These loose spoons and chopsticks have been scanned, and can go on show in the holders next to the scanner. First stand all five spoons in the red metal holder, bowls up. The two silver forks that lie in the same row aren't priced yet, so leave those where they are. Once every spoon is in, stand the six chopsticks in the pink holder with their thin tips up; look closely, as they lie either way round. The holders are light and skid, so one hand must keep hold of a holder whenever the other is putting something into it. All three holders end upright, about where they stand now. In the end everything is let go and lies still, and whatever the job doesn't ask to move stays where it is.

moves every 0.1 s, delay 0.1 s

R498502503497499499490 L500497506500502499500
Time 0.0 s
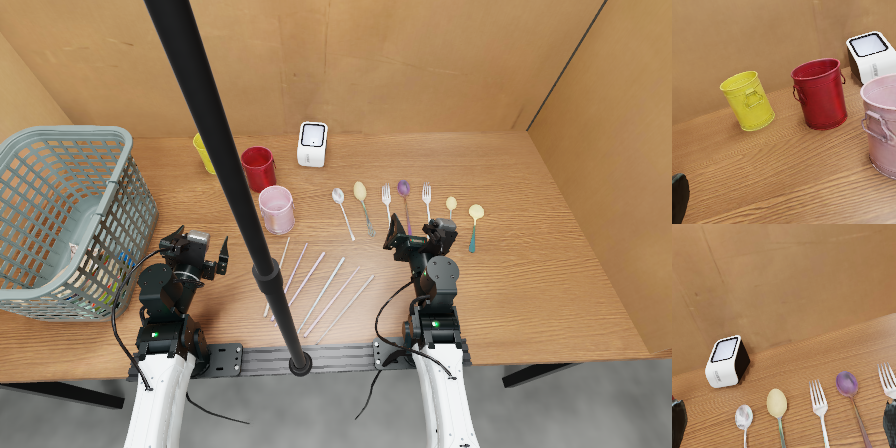C556 R546661360494499600595532506094 L426669354510510599595529487094

R496504506495499498490 L501493513499504499500
R492506511490497497486 L503492523496509497500
R489502513489496495490 L506485531495514496500
R490494513491497495495 L508477530497515496500
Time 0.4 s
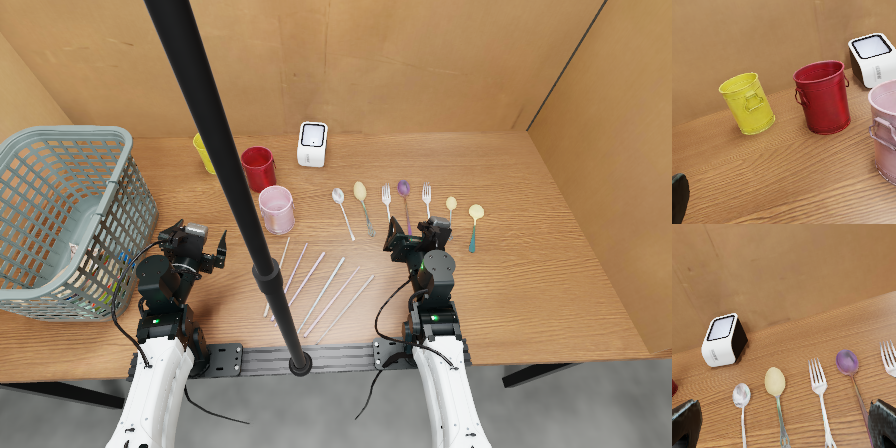C556 R544669362490515598595530505075 L423668360513512598595526484094

R490487516493497494490 L512478533499518496500
R490487519491497494490 L512481536500520496500
R491488518492497494495 L510486534499518496500
R491489518492497494490 L510498531499518496500
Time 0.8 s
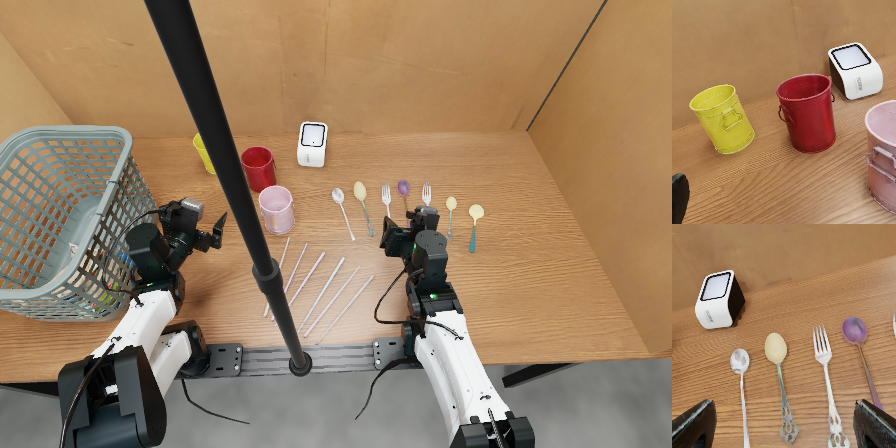C556 R539671367486531594596526506065 L424666372529517594593519468094

R490491519491497494490 L510504531501517496500
R490491520491497494495 L508511532500516496500
R490490520492497494490 L508516531500516496500
R490490521492497494490 L507517531500515497500
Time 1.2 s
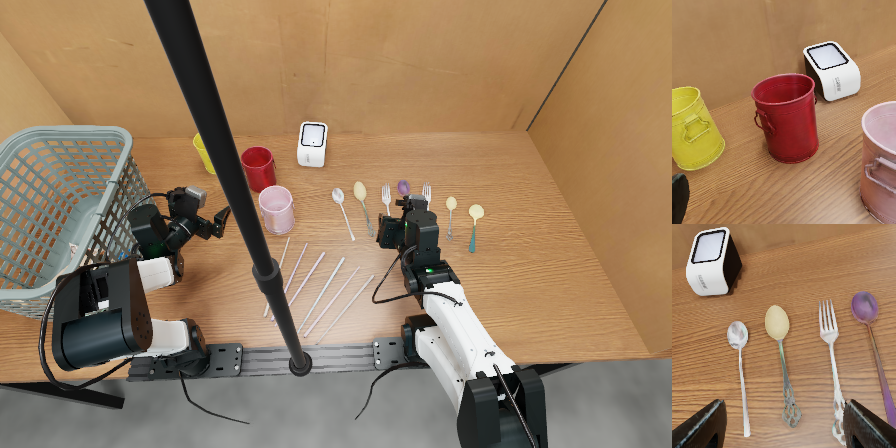C556 R536674371484547587598521507050 L425672383543516589588514455094

R489491522491496494495 L506520532500515496500
R493487518496498496500 L505510521501511498500
R492488518497497496492 L504512521501511498500
R490489519495497496492 L504513526502512498500
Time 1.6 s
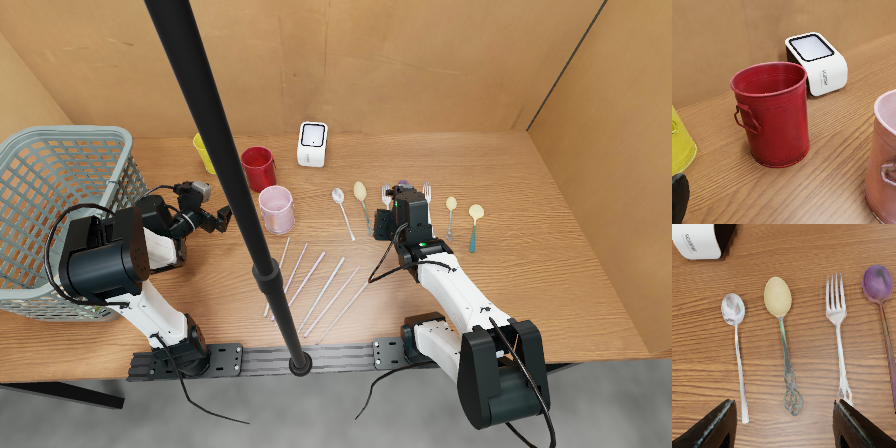C556 R533677374484559579598517508044 L426679390552517584584509446094

R488492523492496495500 L503522532500514497500
R491488519496497496500 L502514521501511498500
R491488520496497496500 L503513521502511498500
R489490521494497496500 L503515526503512498500
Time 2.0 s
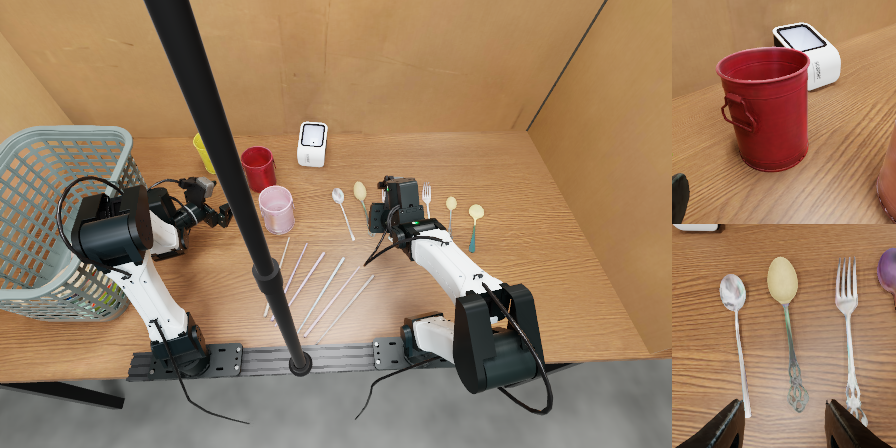C556 R531679378484569570599514510038 L426686398561516577578504437094

R487493525492496495500 L503524532501514498500
R491491520496497496500 L503516520502511499500
R490491521496496496500 L504515519502511499500
R488494523492496495500 L505518523502513498500
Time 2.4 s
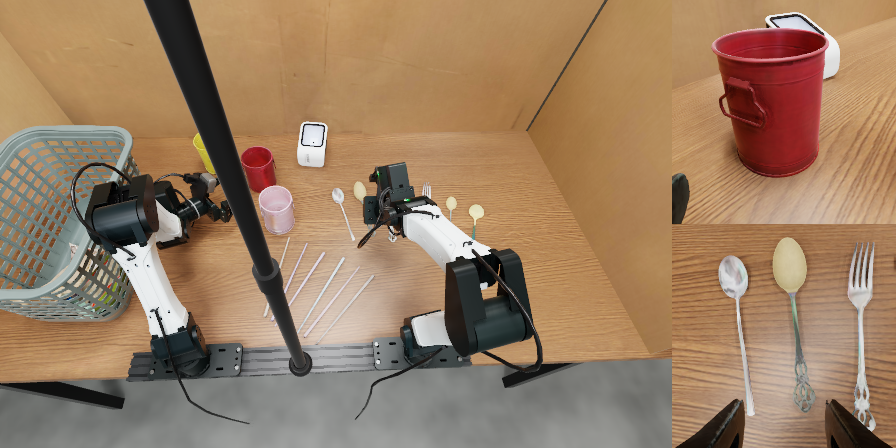C556 R528681382484578560599511512038 L426693407569515571572501430094

R487495525492495495500 L504522526501512498500
R484497528490495495500 L504520519501511498500
R483499530487494494500 L504514515502510499500
R479501534485493493500 L504507510503508500500
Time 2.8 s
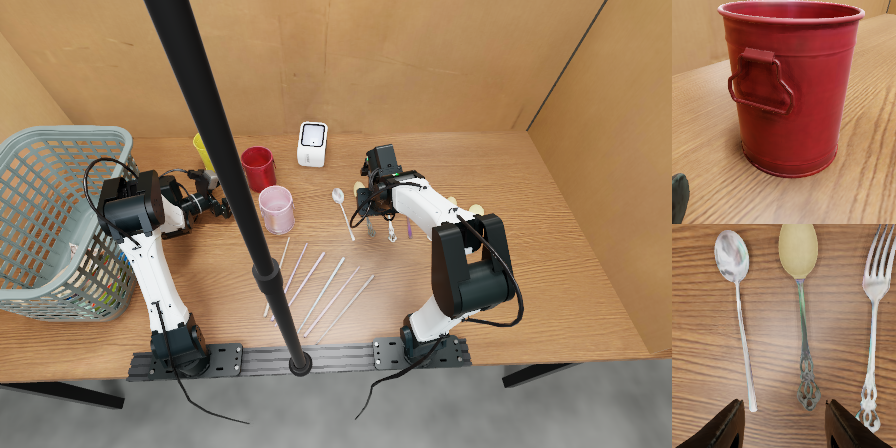C556 R524684386487589544599507514038 L426700415575514564565497424094

R479503535485492493500 L503503505504506500500
R479503535486492494500 L503501502504504500500
R481502533488493495500 L503501502503503500500
R484501527492494496500 L502501502502503500500
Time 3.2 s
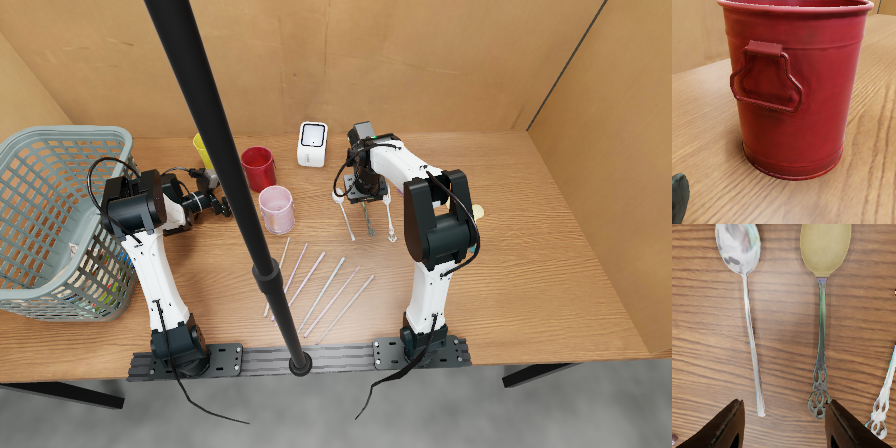C556 R519688394493598520598503520038 L426701416577513562563498422094

R485500524494494497500 L502502502502503500500
R487499520495495497500 L502501501502502500500
R488500520496495498500 L502502500
R489501517496496498500
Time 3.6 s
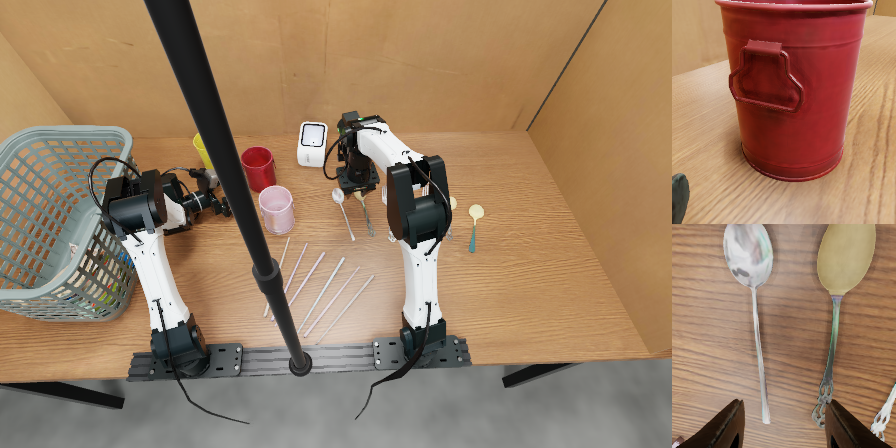C556 R515689399497600508597501524038 L426702417578512561561498421094

R490501516497496498500
R491500513499497499500
R491501512499497499500
R491501512498497499500
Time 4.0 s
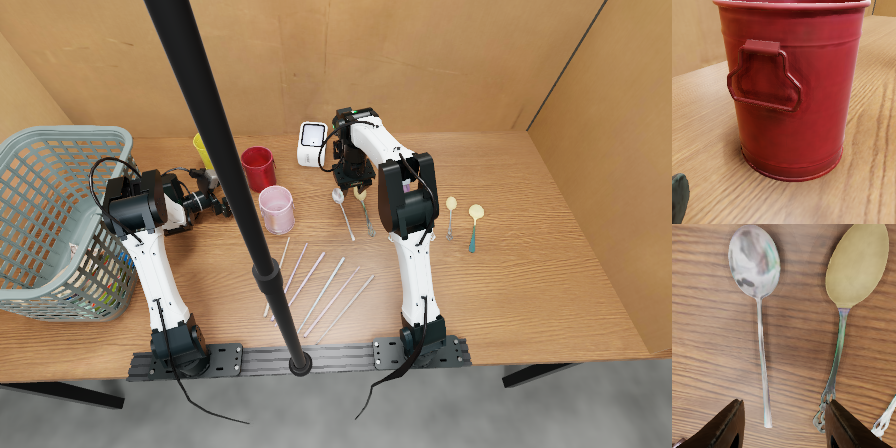C556 R513690402499600502596500526038 L426702417579512561561499421094

R491502513498497499500
R492502510
R494501508
R494498507
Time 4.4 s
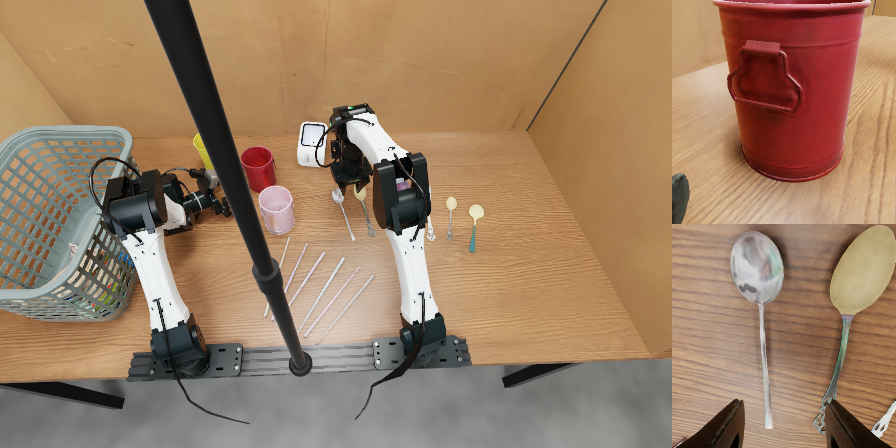C556 R512691404500600498596500527038 L426702417579512561561499421094

R495498506
R495499506
R495500505
R496500504
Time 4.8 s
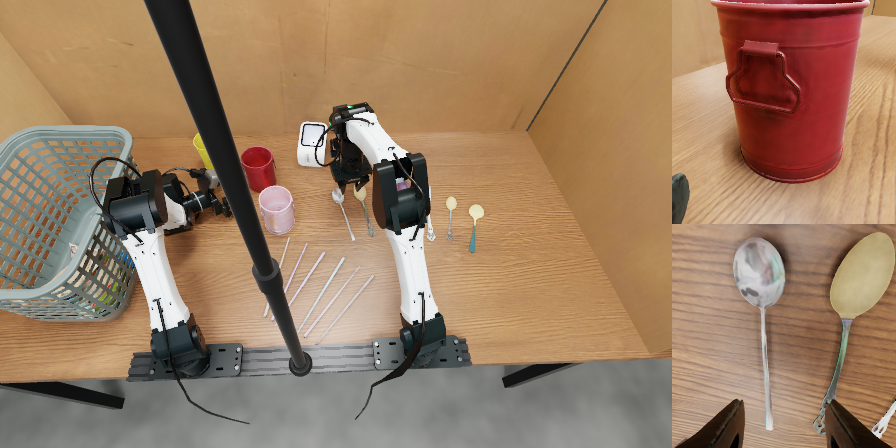C556 R512691405500600499596500528038 L426702417579512561561499421094

R497500502
hold
hold
hold
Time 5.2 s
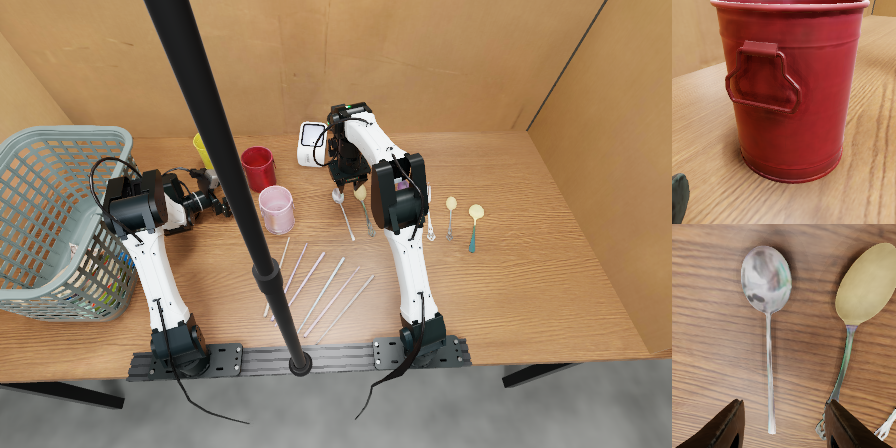C556 R511691405500600499596500529038 L426702417579512560561499421094

hold
R499508500 L504501503
R496517501 L508501507
R494531499 L515503512
R494544494498501498500 L518505515
R496545490496502498500 L517505515497499500500
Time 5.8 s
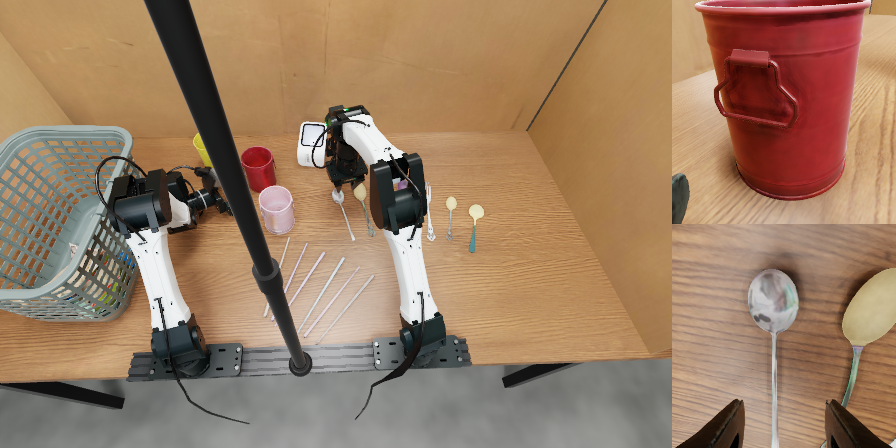C556 R508695407499600503595500530038 L430702419580511559560502420094

R499541489496503498500 L515505515496498500500
R501534492497503498500 L513504515497497500500
R503530492497503498500 L511505513497497499500
R503523492497503498500 L508506509496497499500
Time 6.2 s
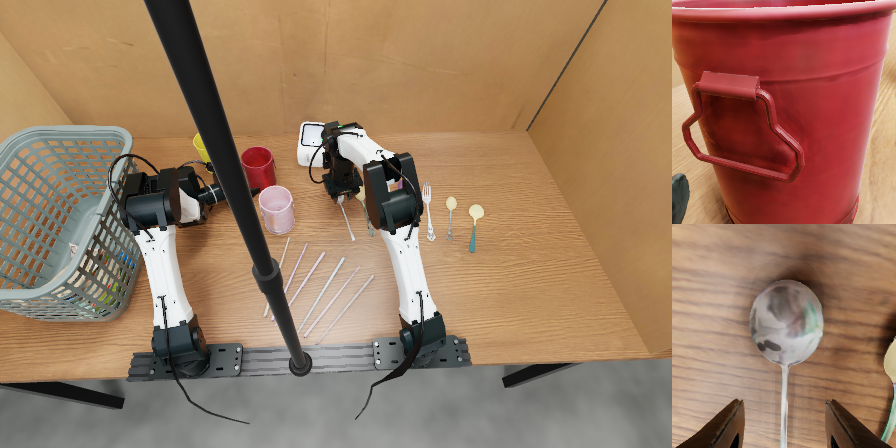C556 R507706407499600502595500530038 L436703424580512559559503419094

R504519491497503498500 L506504508497497499500
R504515492497503499500 L505502509498498499500
R504514492497502499500 L506502509498498499500
R504514493497502499500 L506503508497498499500
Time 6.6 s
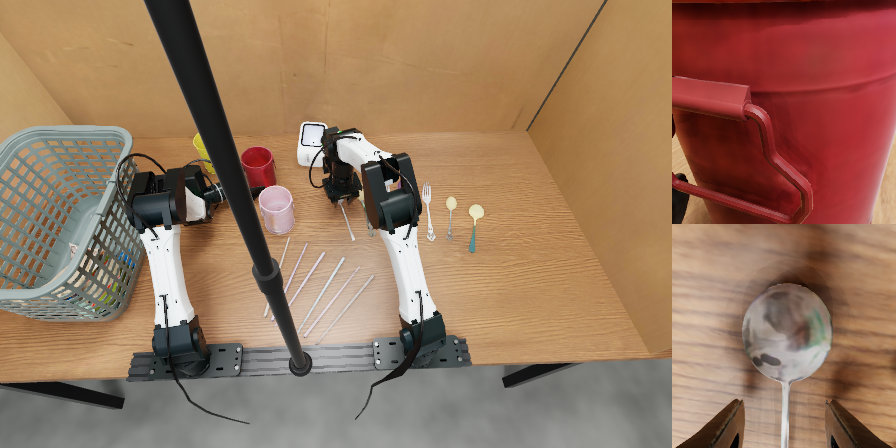C556 R507709406500600502595500530038 L439704426580512559559502420094

R504514492497502499500 L505503506497498499500
R504512492497502499500 L504502507498498499500
R504510492498502499500 L504503506497498499500
R504509493498502499500 L503503505497498499500
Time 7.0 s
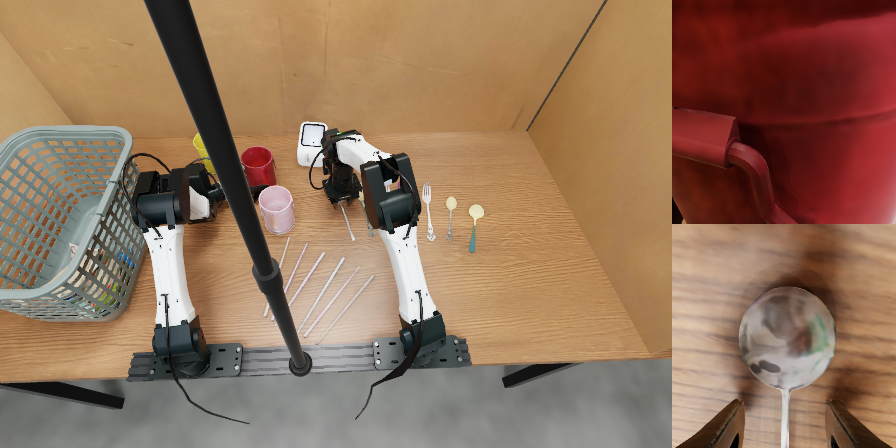C556 R507711406500600501595500530038 L442704428580512559559502420094

R504509492497502499500 L501502504498498499500
R504508492497502499500 L499502503498498499500
R504508492497502499500 L498502502498498499500
R504508493497502499500 L498501502
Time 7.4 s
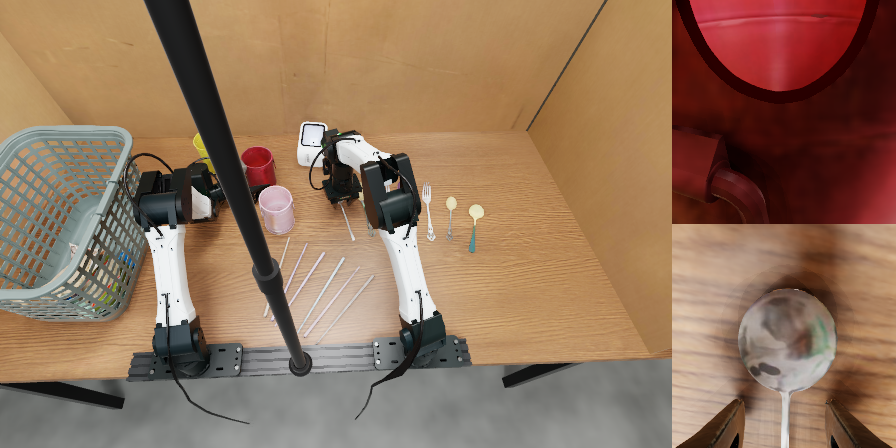C556 R507711407500600502595500530038 L442705429580513559560501420094

R504508493497502499500 L498501502
R504508493498502499500 L499501501
R503508493498502499500
R503508493497502499500
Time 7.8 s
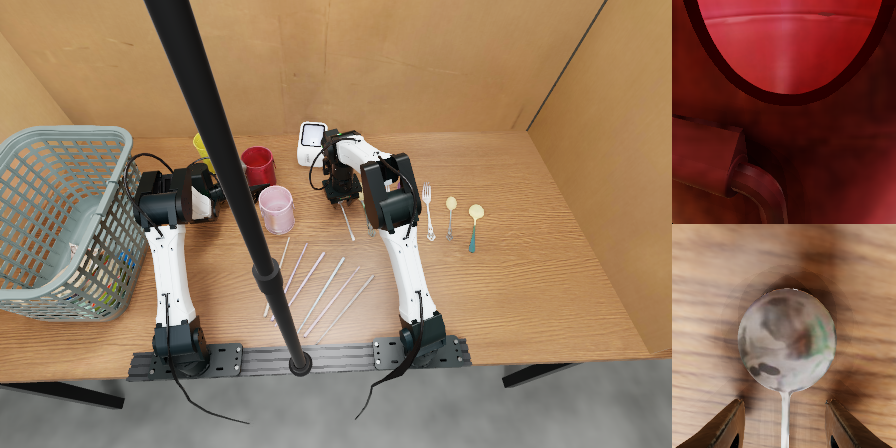C556 R507711407499600502596500530038 L442705429579513560561500420094

R503508493497501499500
R504508493497501499500
R504507493497501499500
R503508493497501499500
R503508493497501499500
R503508492497501499495 L500500499500500500495
R503508492497501499495 L500500499499500500495
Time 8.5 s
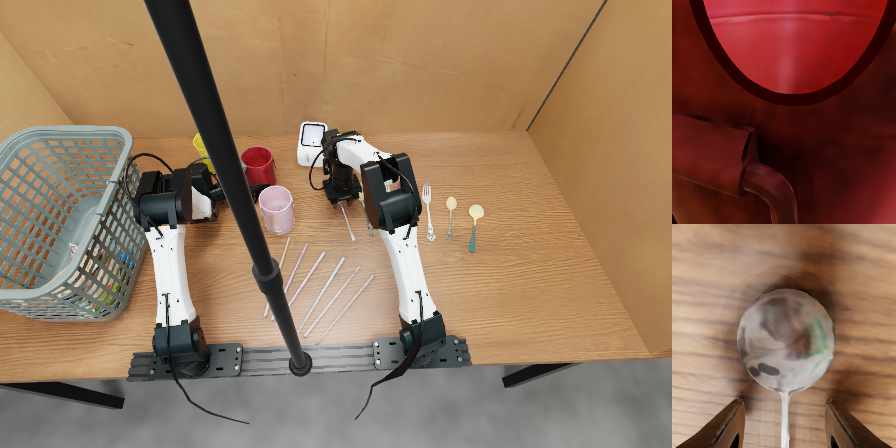C556 R507711407500600503596500529037 L442705429579513560561500421093

R503507493497501499490 L500500499499500500490
R502507493497501499490 L500500499499500500490
R502507494497500500490 L500500499499500500495
R501507494497500500490 L500500499499500500495
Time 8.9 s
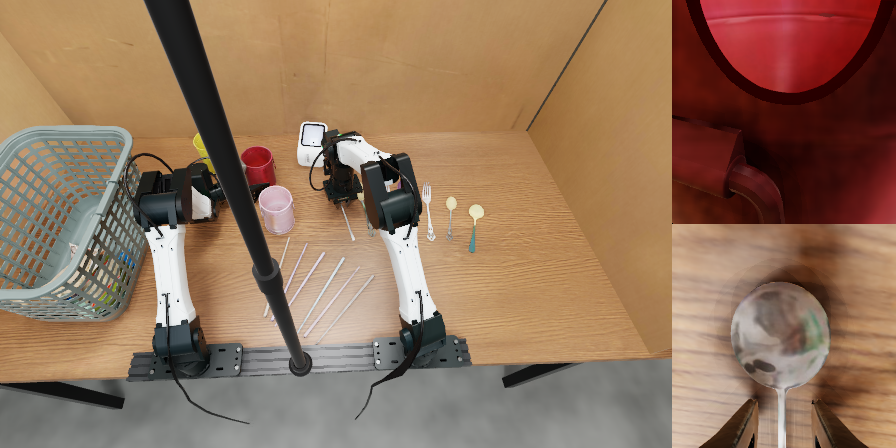C556 R507711406500600502596499528022 L442705429579513561561500421089

R501507495497500500490 L500500499499500500495
R501507495497500499491 L500500499499500500505
R501507496498500500493
R501507498498500500494
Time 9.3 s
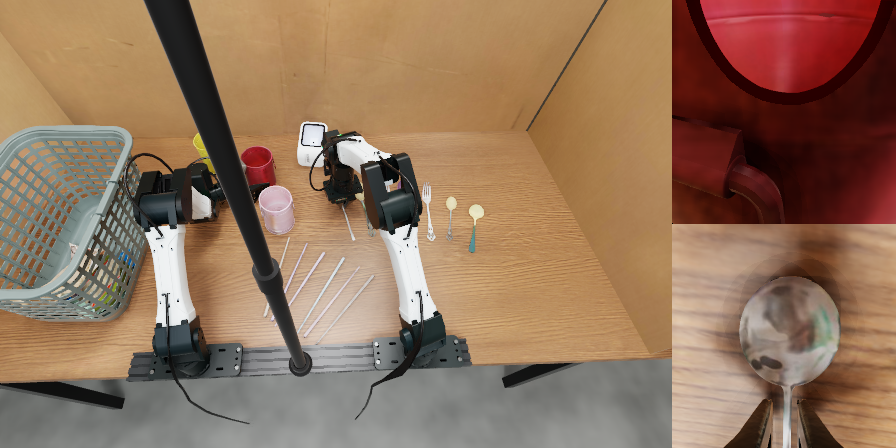C556 R507711406500600502596499528011 L442705429579513561561500421089

R501507496497500500495
R501506497498500500495
R501499498498500500505
R501491497
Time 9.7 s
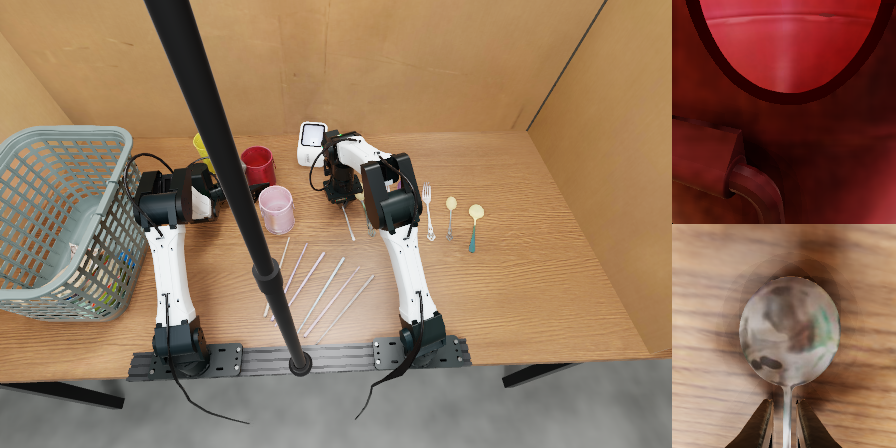C556 R507711406500600502596499528011 L442705429579513560561500421089

R501478498
R499468503
R496466512505500502500
R493461520509500503500
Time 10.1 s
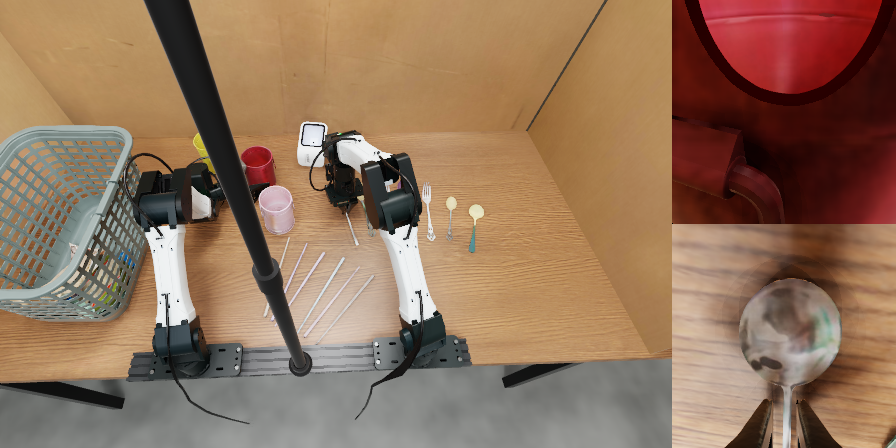C556 R509710400504600493596498528011 L442705429579513560561499421089

R493459519509500503500
R493457519509500503500
R493459519510500504500
R493462518510500504500
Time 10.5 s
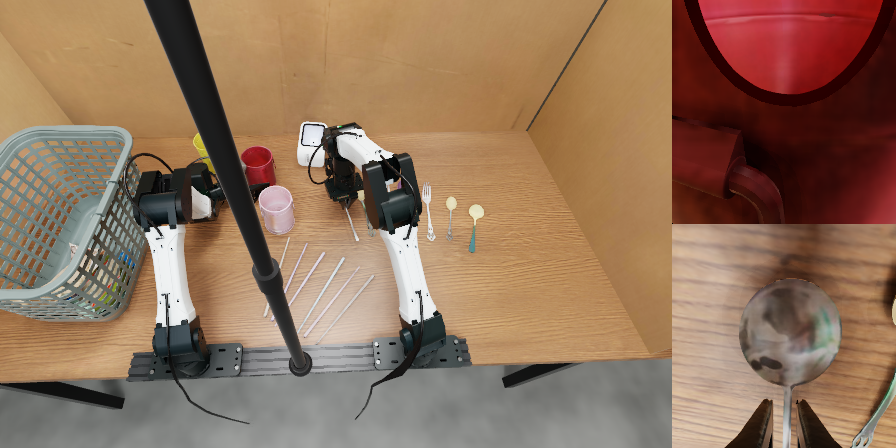C556 R509705401504600492596498528011 L442705429579513560561499421089

R493464517509500504500
R493462517510500504500
R493463518510500504500
R494464516509500504500
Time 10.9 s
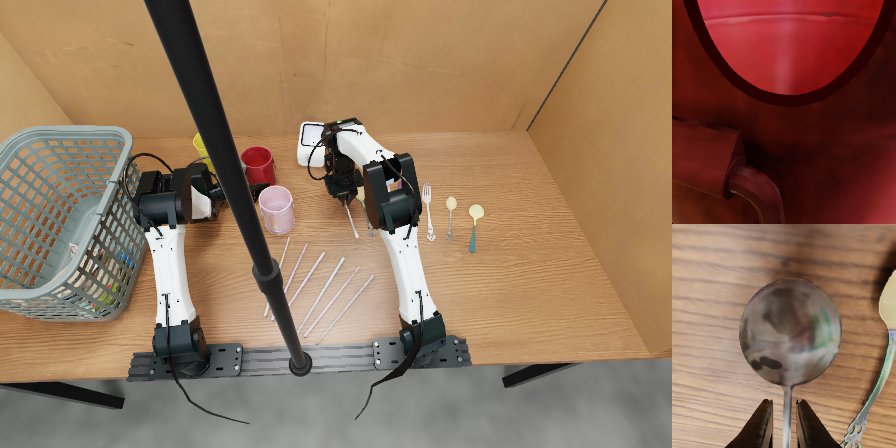C556 R509702401504600492596498528011 L442705429579513560561499421089

R493464517510500504500
R494469516509500504500
R494471515509500503500
R494472515509500504500
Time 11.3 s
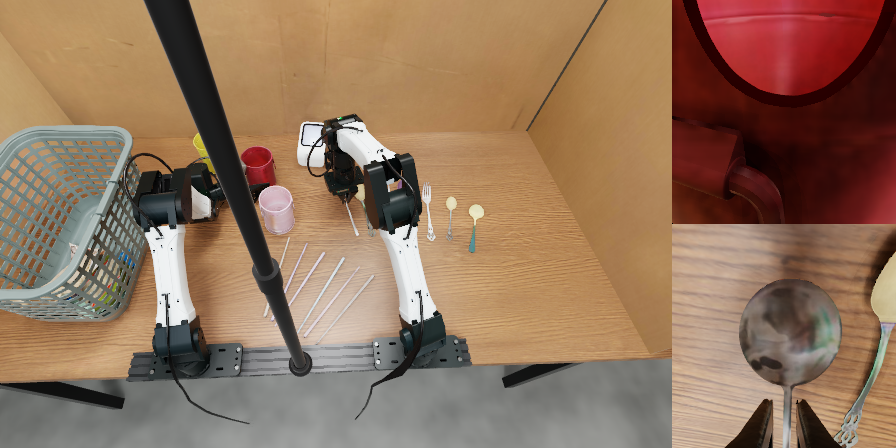C556 R509699402504600492596498528011 L442705429579513560561499421089

R494474515509500504500
R494474514509500504500
R494474514509500503500
R495476513508500503500
